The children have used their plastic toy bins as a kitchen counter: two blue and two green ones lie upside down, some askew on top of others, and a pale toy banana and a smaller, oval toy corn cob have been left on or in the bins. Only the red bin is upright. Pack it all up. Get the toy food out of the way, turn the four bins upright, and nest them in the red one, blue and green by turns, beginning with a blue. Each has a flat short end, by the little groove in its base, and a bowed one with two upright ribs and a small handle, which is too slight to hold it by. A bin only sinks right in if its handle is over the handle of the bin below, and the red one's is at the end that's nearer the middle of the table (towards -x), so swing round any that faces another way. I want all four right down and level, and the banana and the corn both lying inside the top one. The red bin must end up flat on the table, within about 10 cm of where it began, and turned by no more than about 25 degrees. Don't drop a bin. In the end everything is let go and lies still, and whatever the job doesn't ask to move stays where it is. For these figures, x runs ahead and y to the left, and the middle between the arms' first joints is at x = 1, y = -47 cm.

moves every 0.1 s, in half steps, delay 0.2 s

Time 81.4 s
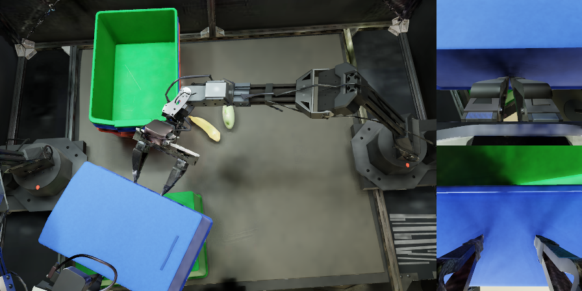C572 R464711294456529415588499453063 L438709250528576559411497546000

R549474383500508500500 L526488554507514492500
R549476381498506500500 L532488557509512493500
R543478387 L536490549509504491500
R539472387498496502500 L538488549509502491500
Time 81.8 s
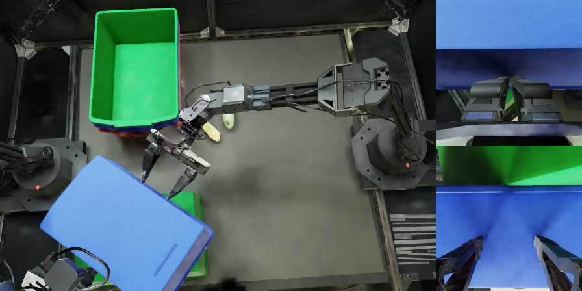C572 R467711293445532423581500442063 L436708252535577553418498557000

R538470391498498500500 L540486551509502491500
R538470391498498500500 L540484549509504491500
R534470392496492502500 L545486545509500491500
R532470396496494504500 L545486545509498489500
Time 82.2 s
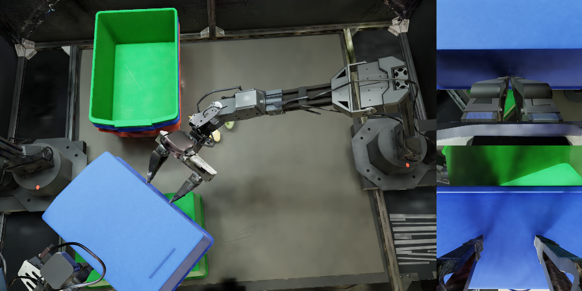C572 R469710292437534430575500433063 L434708255540578549425498566000

R531466402496496504500 L545484547509500489500
R532464400496498502500 L542484549511502489500
R529464406496496502500 L543484545509500489500
R527464408496492504500 L545488542511496489500
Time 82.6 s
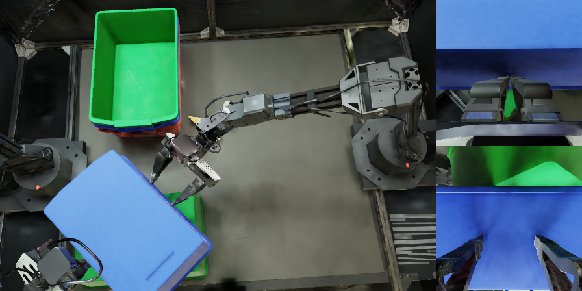C572 R471710291433535435570500428063 L433707256543578545430498571000

R525466408494488504500 L549490540511492489500
R523464411494486506500 L551492538511490489500
R523466411494486506500 L549490538511488489500
R523464411494486506500 L551492538511488489500
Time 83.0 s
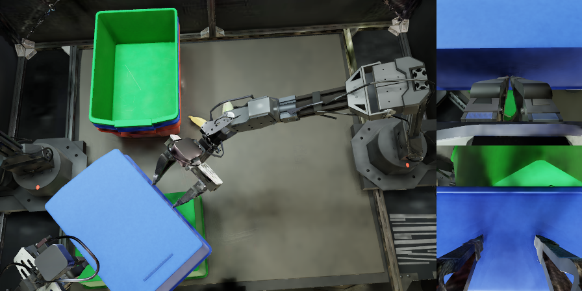C572 R471710290431536437568500427063 L433706257545578543432499573000

R523464409494486504500 L549492538511488489500
R523464411494484504500 L549492536511488489500
R523466411494484504500 L551492538511488489500
R521464413494484506500 L549492538511488489500
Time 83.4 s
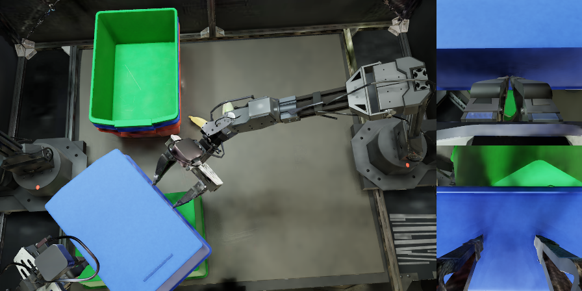C572 R471710290431536437568500426063 L433706257545578543432499573000

R521468413496484506500 L551492538511488489500
R522446415494486506500 L551474540511488489500
R524424420491486507500 L551454544513488487500
R529400432491488509500 L554434558513490485500
R534384442491490513500 L557422568513492485500
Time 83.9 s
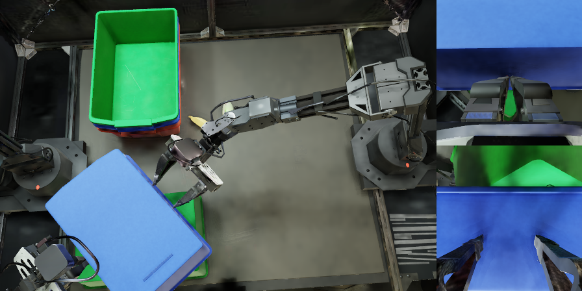C572 R472709290431536437567499426063 L433705257545578543433498574000

R541378461491494515500 L562416587509494487500
R546386475491498513500 L566414603509496487500
R551408492491500509500 L571418618505496488500
R550426500491502507500 L573426628507494488500
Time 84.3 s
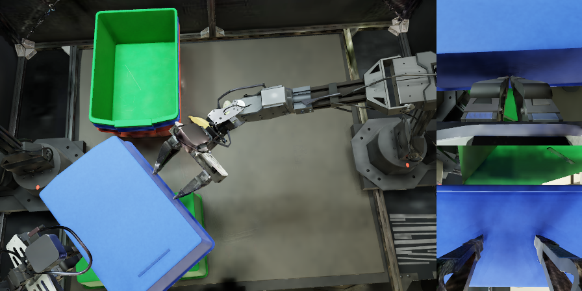C572 R475693295426530439564500423063 L435693263550577540439499579000

R546446503494502504500 L571434626507494488500
R540456503494502504500 L567440619509496487500
R531472492494500502500 L563450601509494487500
R529480492496500500500 L563452601511494487500
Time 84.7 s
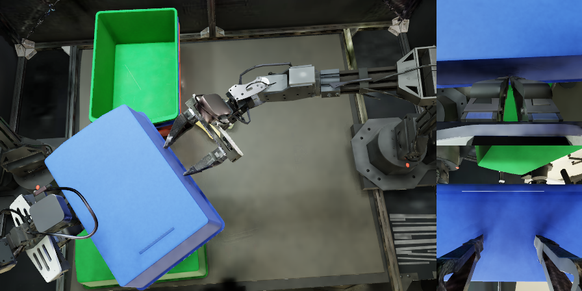C572 R481681303421525444558501418063 L439685275552579534446499584000

R530482500494502500500 L562450607511496487500
R524488500 L559454599511494487500
R522490504494502498500 L559454601511494485500
R521492512496504498500 L560454603511496487500
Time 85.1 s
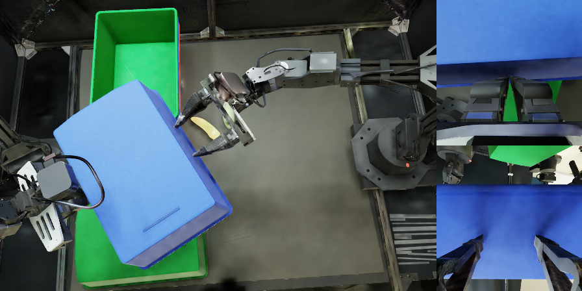C572 R487674313416521450552502414063 L443678288554579529453500588000

R518498503 L557458595511496487500
R515500509496502496500 L557458599511496485500
R515506515496504496500 L559456597511502485500
R511510509496502496500 L555458588511500485500
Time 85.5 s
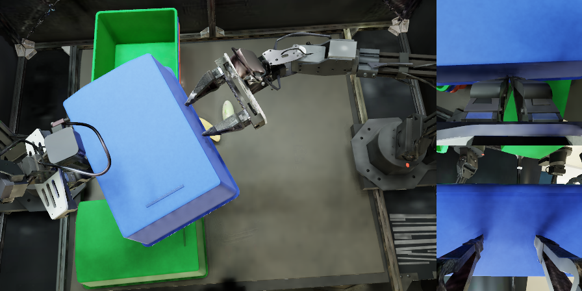C572 R491668320413518455547502412063 L446674298556579526458500591000

R509508513494504496500 L557460591513500485500
R511508515494504494500 L559454593511504485500
R505514512494502494500 L558456581511504485500
R503514516494502494500 L560452583509504481500
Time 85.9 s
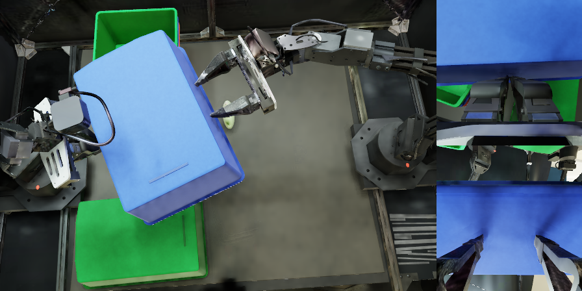C572 R495663328409516461540502408063 L449670309559578522465500594000

R505514518494504494500 L562446583510508479500
R500520506494502494500 L557452568508504479500
R497524512495502492500 L557450570508504479500
R499522516495502492500 L561446571508510477500
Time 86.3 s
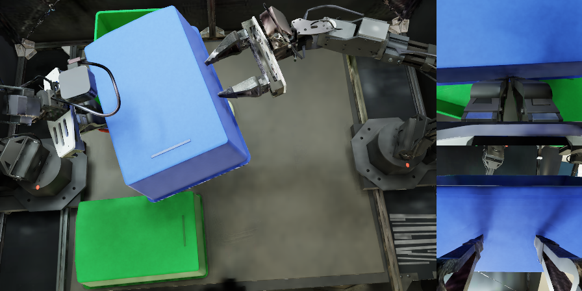C572 R499658336406513467533502406063 L452667321562576520470500595000

R500518528494504494500 L564442585506512470500
R500512532494506496500 L563440591504510468500
R496512532494506496500 L562440587503510464500
R494510528494504496500 L564444579503512464500
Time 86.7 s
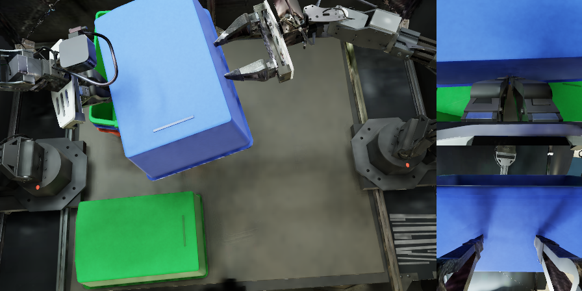C572 R503655345404511474527502404063 L454663333569571517476500597000

R492508527494504496500 L565450575501514464500
R492500527494504498500 L565456573499514464500
R488494525494504500500 L561460571495516462500
R484492525494504500500 L559462567493516457500
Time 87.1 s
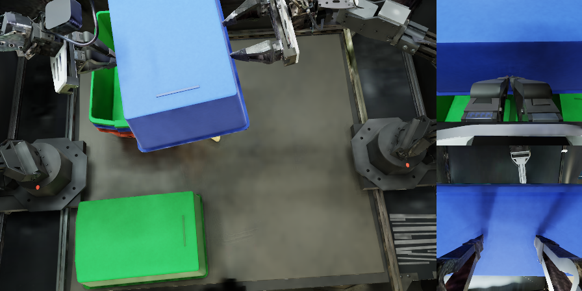C572 R506653354402510481519501402063 L456655346580558516482498598000

R480490523496502500500 L556464560492516453500
R478490520496502502500 L552468556490518453500
R475492518494502502500 L548478550488520451500
R471496518494500502500 L543482545488520449500
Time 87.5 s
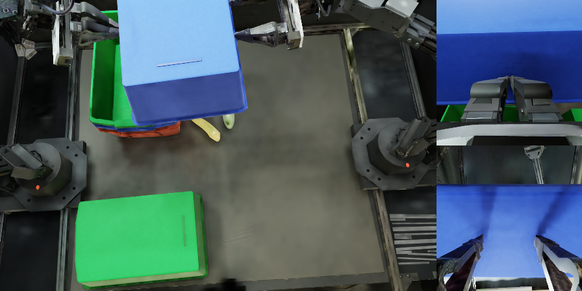C572 R509648363401507489511501401063 L458647359592536513488496599000

R465498511494498500500 L539484535486518449500
R462502505494498500500 L534486527486518453500
R460510499494496498500 L533488519485516457500
R460514495494494498500 L529492512487516461500
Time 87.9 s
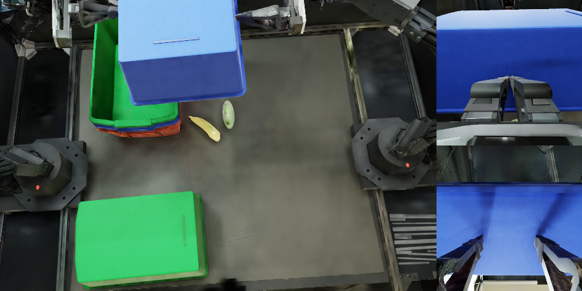C572 R509643368400504493507501400063 L459643366599512508492496600000

R461520489472494494500 L532500504468514474500
R461526485452492492500 L532504498449514484500
R463528483427492490500 L533506494422514492500
R463528483411492487500 L535510495404516493500
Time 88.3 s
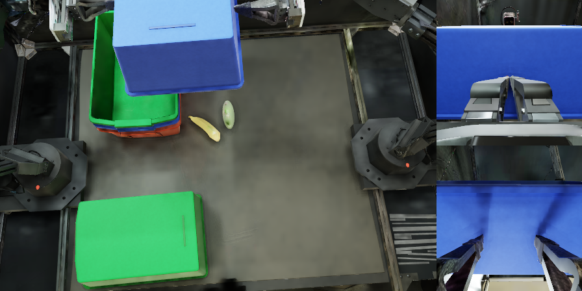C572 R508642370400503495505493400063 L458641369600497507494505600000

R463532481391492486500 L532508496386514493500
R463532481381492485500 L533508494376514493500
R462530477373490484500 L533508494368516492500
R463532479371490484500 L532508496368516492500
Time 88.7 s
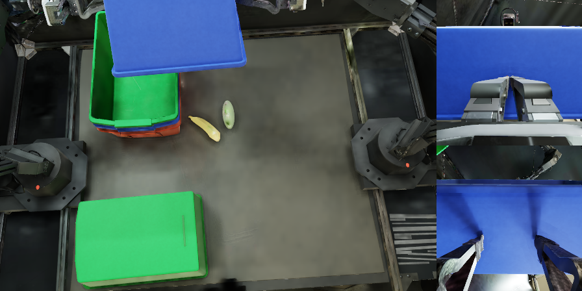C572 R508640370400502494503431427063 L458642369600497507497568573000

R464536477371490484500 L532510496366516494500
R462536473371490484500 L532512496366516494500
R464534471369490484500 L532514496366516494500
R464532467371490484500 L532514496366514494500
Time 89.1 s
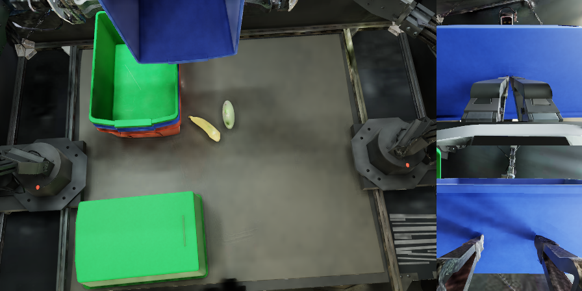C572 R508640372400500494500400501063 L458641369600497507503600499000

R462532467371488486500 L534516497366516496500
R465528463373488486500 L533514494368516496500
R465528461379488487500 L535516491376516495500
R465526461387490487500 L535516489382516495500
